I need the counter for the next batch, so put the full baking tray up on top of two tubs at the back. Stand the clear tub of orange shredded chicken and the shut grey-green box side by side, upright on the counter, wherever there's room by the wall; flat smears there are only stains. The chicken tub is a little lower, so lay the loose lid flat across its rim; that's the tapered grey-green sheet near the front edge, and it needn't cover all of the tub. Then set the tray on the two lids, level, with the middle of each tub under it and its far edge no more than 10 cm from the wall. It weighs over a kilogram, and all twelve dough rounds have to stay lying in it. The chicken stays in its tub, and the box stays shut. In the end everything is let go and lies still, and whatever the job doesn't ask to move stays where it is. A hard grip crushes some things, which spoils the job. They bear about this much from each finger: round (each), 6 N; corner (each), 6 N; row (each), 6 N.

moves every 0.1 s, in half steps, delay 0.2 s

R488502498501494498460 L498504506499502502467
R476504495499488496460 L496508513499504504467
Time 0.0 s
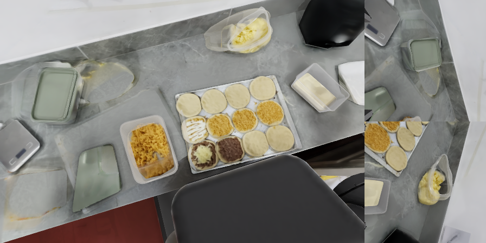C575 R632626315442560556570501571107e632633220 L375626238516558580598499482107e430633158

R445512489498474493460e515478479 L491518529497508510474
R419518484499464491466e521470473 L488526540497512516492e483480493
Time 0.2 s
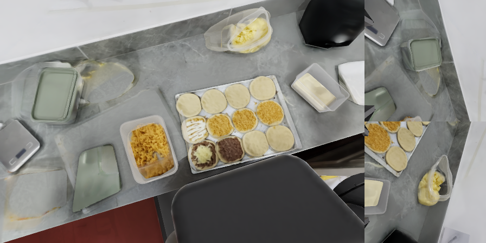C575 R631626315442560555568500573089e632632220 L375627239516558580598500481091e429633158

R397526475496452484479 L483536557496518522500e474476496
R378530473495442482489 L480550565492522525500
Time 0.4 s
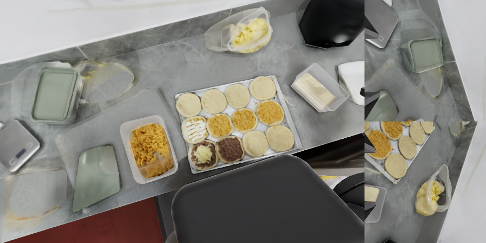C575 R624627314438561548560498580060e633631218 L374628242516559579597505477074e428632159

R366530472495438484500 L479554575492524527500
R366530472496438484500e544444528 L477554581492526527500
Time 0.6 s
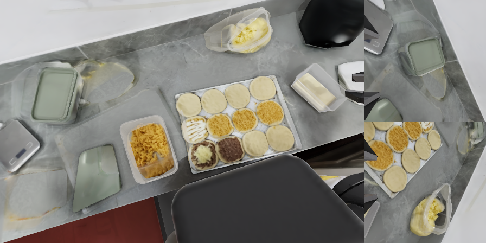C575 R613630312434566536544496590046e635628218 L372633249515562577595513471074e425630159

R367530470497436482500e551430545 L477552583494526527500
R371536465494436479500 L475552582494526527500
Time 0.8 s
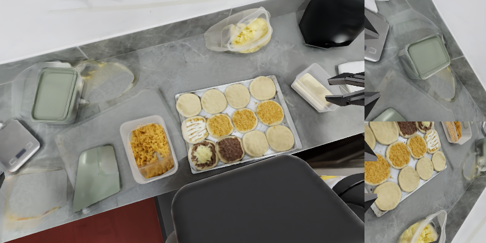C575 R599632309431570520523495597045e638625220 L369638256516566574590521462074e421628162

R369534464495438482500 L476552580493526529500
R370530467497436482500 L475550582493524529500
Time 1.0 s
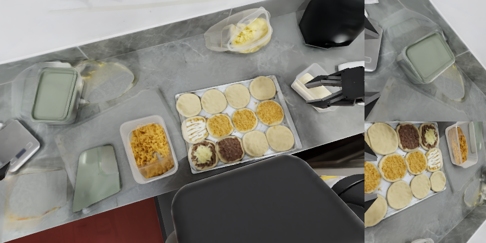C575 R586635306433575504500495600045e643618226 L367644265515569571583530453074e416626166

R376528467505438483500e518394633 L475550582493524529500
R386528469516442482500e504338644 L475548582493526529500
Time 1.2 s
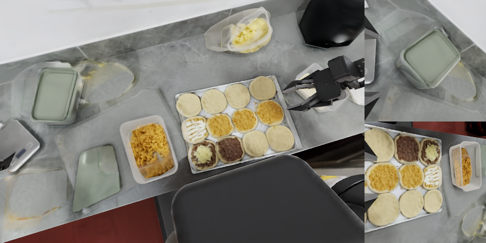C575 R572639303439578489478497597045e646611237 L364650273514572568575537445074e411623171

R399528469529448482500 L475550582493526529500
R448520478521468486500 L483526549495514517500
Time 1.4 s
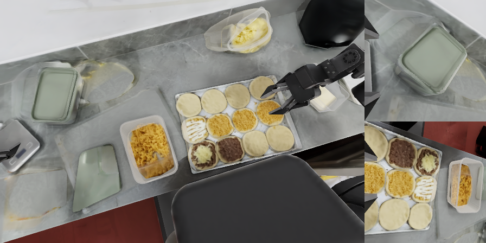C575 R559642300446582480458495590045e647598251 L362655281512575565565544438074e406619177

R449524474526466485500 L484522552497514518500
R414530472540454487500 L481536563497520524500
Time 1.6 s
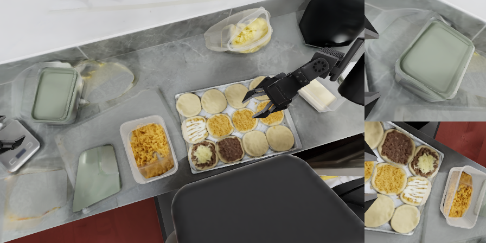C575 R549644298453586481444488582045e645577264 L360661288510578562556547432074e403616184

R401534455543444482500 L485542571495520524500
R397536454543444484500 L487534569498516520500
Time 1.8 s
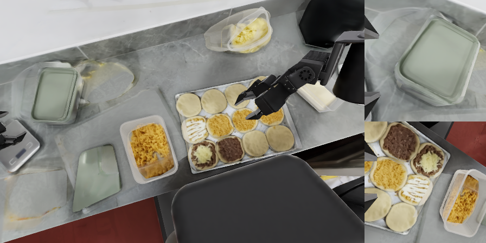C575 R542646298458590487434480573045e637563272 L358665293508580560548550428074e401616190

R395534453545444484500 L492532569502514515500
R395534453544444486500 L495532559500512513500
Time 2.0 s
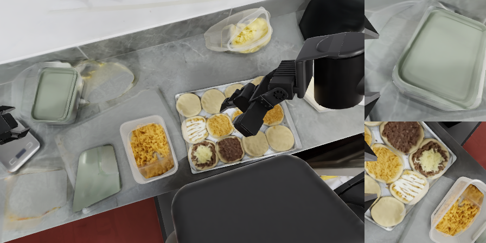C575 R532649295466594496421474555045e622551283 L356670299505582557538551423074e401616199

R394534451544444486500e303486549 L496528553500510513500
R393534453544446486500e299504529 L498516539501508509500
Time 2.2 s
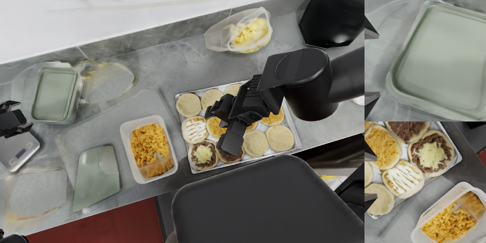C575 R521652291471595506411470534045e603545292 L355675304503582556531553421074e402617207

R390534450544444486500 L501508525501504504500
R402530458540450487500 L500502513
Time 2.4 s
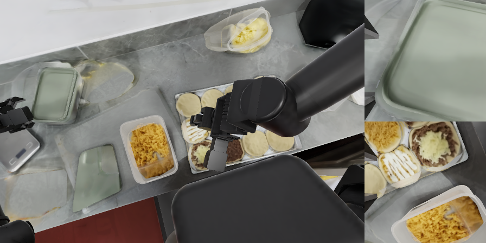C575 R510655288474595518405471511045e583544296 L355678309502583556526554420074e403617214

R413526463536456490500e378556494 L502498507
R440518478525470493500e448580520
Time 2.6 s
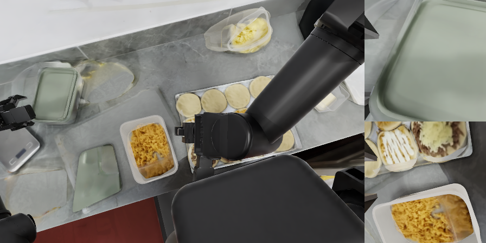C575 R499658284474592528404476488045e563545295 L354679310501583556524554420074e403616216

R466522475510484495500
R483512487504494499500
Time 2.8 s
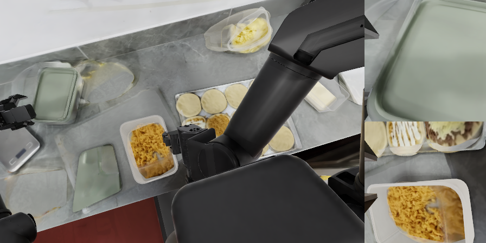C575 R491659282472589536406482471045e552549294 L355679311501583556524554420074e404616217

R496506493e500518506
hold
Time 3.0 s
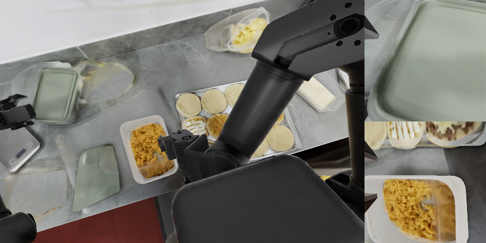C575 R488661280471588538407484466045e551555296 L355679311501583556524554420074e404616217

hold
hold
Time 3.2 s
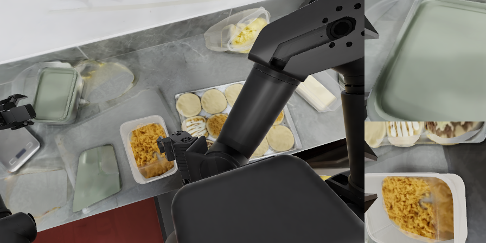C575 R488661280471588538407484466045e550557297 L355679311501583556524554420074e404616217

hold
R500510500499500496500 L506506502
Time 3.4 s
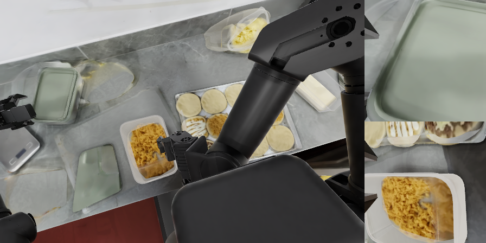C575 R488661280471588538407484466045e550557297 L355679311501583556524554420074e404616217

R500520500502500494500 L509510505
R494538500e500564519 L521514506
R497558497 L531514509499502498500
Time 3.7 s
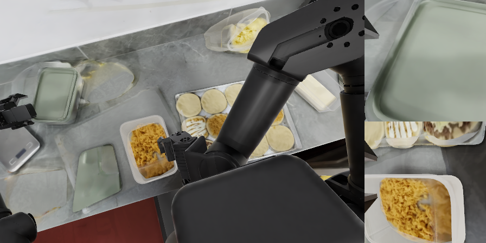C575 R488662280472588538407486466045e550559298 L355679311501582557524555420074e404617217

R501558496 L539512508
R499548498 L538504507497502495500
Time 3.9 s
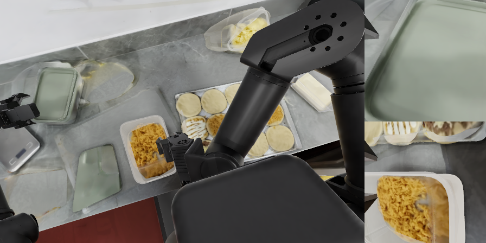C575 R487666280472588539407486465045e550565299 L357680312501583556524555420074e404618216

R499536498 L540504506
R501530498 L538504507499502496500
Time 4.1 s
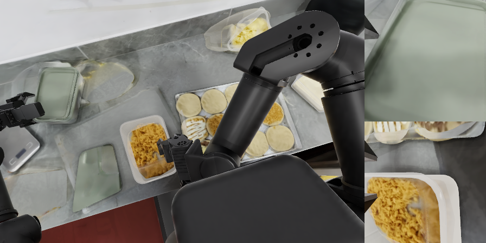C575 R486671280473588539407486466045e550571300 L361681313502583556524554419074e405619215

R501516498499500498460e516536509 L542504506
R500506500499500498460e522532509 L540504506497502497500
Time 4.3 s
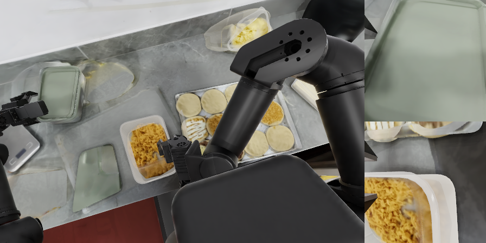C575 R486674280473588539407486466045e550576301 L365681314504583556524553419074e405621214

R498502501498500501469 L542504506497502495500
R498500499499500502489 L540504506
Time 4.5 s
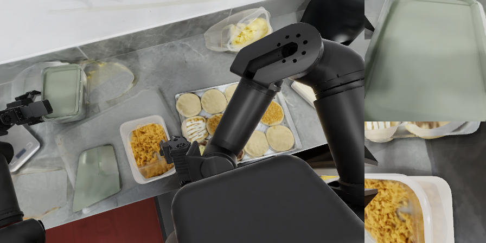C575 R487676279474588539407488465021e551579301 L369681315505583555524553418074e406622213

L540504506499502496500
Re523534507 L540504506497502495500
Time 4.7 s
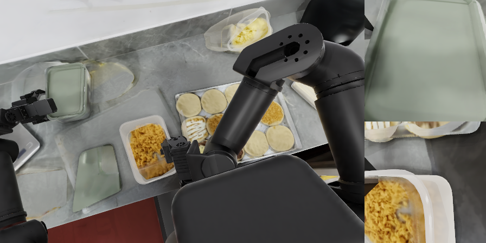C575 R487676279474589538407487466003e553580302 L372681316506584555524552418074e407623212

R498490501e533536510 L530502505
R497482503 L524500503
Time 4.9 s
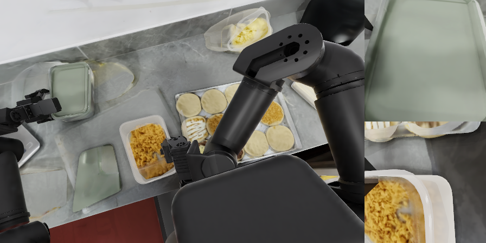C575 R487676279474588539407487465003e553581302 L376681317508584554524551417074e407625211

R497462511 L513502500
R496446520 L504502499
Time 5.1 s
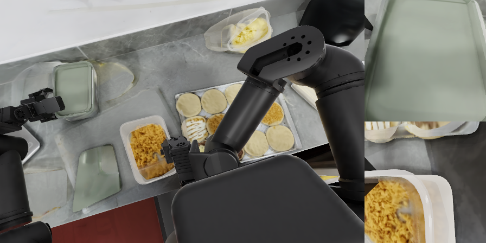C575 R487675279474589538407487466003e556584303 L379681318508584554525551417074e408625211

R495452544e551496511
R493464563504502501498e559504512
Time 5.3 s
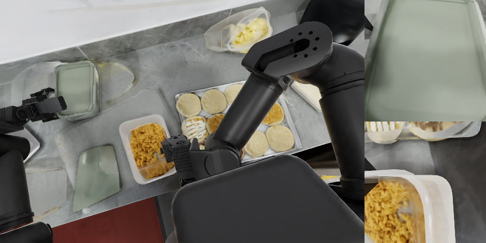C575 R487672280474589537407487466003e559582304 L380681318508584554524551417074e408626210

R497482558502506501498
R497486539
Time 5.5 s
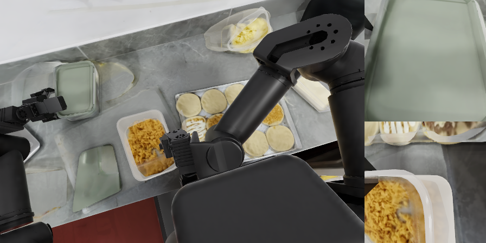C575 R486668284474589537407487465003e563581305 L380681318508584554525551417074e408626210

R498490520
R498490514
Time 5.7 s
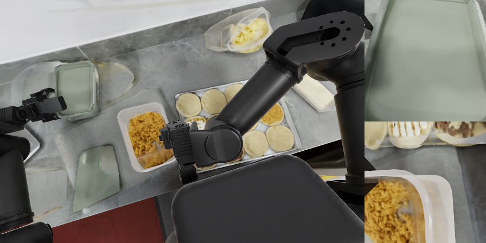C575 R486667289475589537406487467003e566581305 L380681318508584554525550417074e408626210

R500494508
R500494508
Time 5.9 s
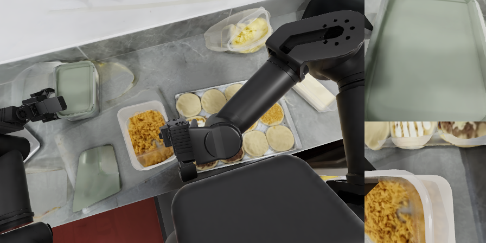C575 R486667290475589537406487467003e567580305 L380681318509584554525550417074e408626210

R500494508
R500494508
R499496504
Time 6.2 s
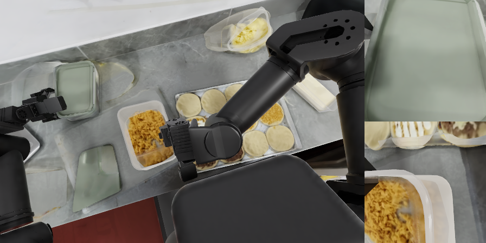C575 R486666290475589537406487467003e567580305 L380681318509584554525550417074e408626210

hold
hold
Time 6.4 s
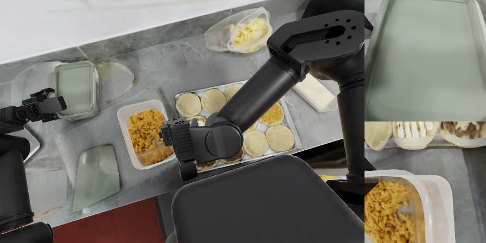C575 R486666290475589538406487467003e568580306 L380681318509584554525550417074e408626210

hold
R504500516 L495502509495504496500
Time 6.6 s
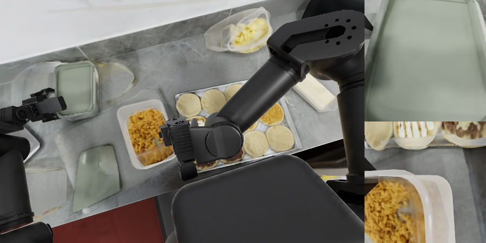C575 R486666291475589538406487467003e568580306 L380681318509584554525550417074e408626210

R506500527 L488502519490506493500
R517500562502504501498 L492494541495502494500
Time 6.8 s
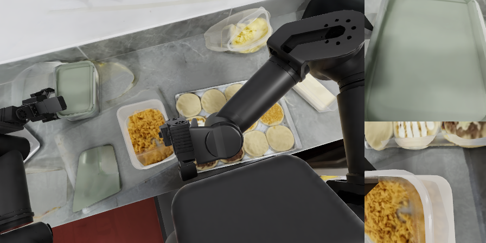C575 R486666291474589538407487467003e568580306 L380682317509585552524549416074e408626212

R523500589502506501498 L500492554
R531500612500508500498 L533494543
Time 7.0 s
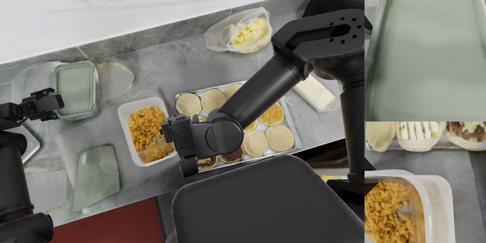C575 R487666294474589538407487466003e571580306 L379683319513586549525545414074e409624217

R533500619500506500498 L558492530
R535500626502508499498 L575498521
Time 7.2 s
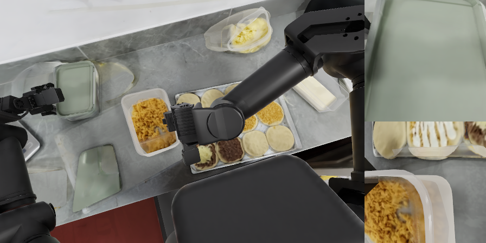C575 R489666304474589538406487468003e576578306 L380683324513586549525545414074e410623222

R535500624502508499498 L582504519499500502500
R534498621502506501498 L584504519
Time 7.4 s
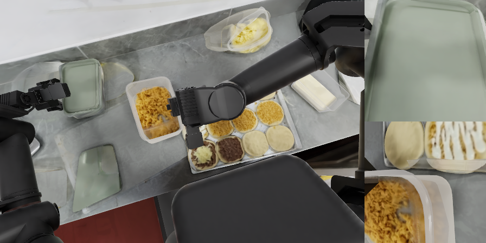C575 R492667316475589538406487469003e581576306 L386681327513586550525546415074e411626222

R534498621502508501498 L586504520500500500500
R535500624502508499498 L584504519
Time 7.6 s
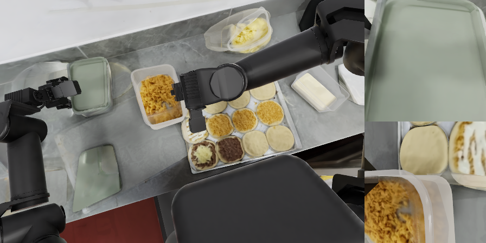C575 R495667328476589539405487471003e583575306 L394682329512586550526546415074e414629221

R534500623501506498498 L588502520501500498500
R531506605500506500498 L586502520
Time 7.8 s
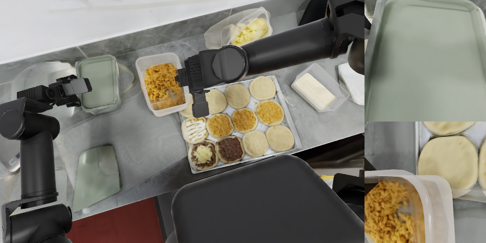C575 R499667340476589540405487473003e584574306 L402682331511586550527546415074e416632220

R523512589502506501498 L583502521500500500500
R516536549 L564500515
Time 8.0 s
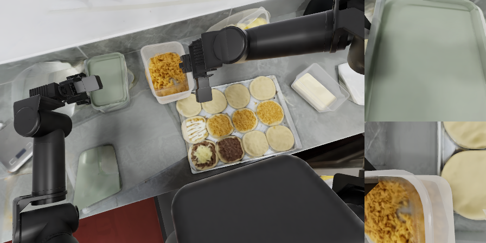C575 R502667352477589540404487474003e584574306 L410682333511586550527545415074e419635221

R510552522 L549500511
R505546504 L522500504
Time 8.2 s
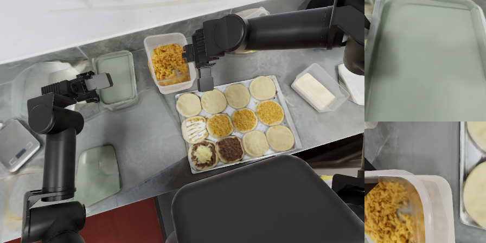C575 R504669360477588541404487476003e582576306 L418682335511586550528545415074e422637222

R504532501 L510500501
R499516502500502500528
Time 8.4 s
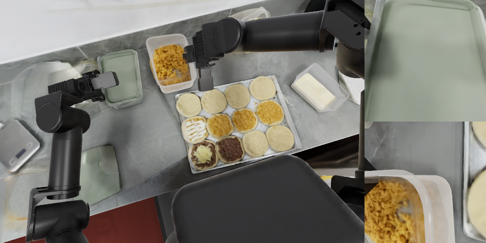C575 R505674361478588541404487476003e580578306 L421682336511586550528545415074e424638223

R500508500500500500528
R503504497498500499520
